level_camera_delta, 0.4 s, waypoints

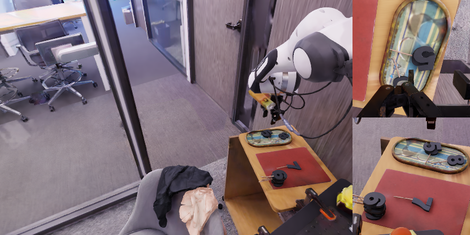R 396 728 808, 0 100 0, -31 0 95, 59. Camera 839, -6 64 77, 100 10 0

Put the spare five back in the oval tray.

R500480494500501500499
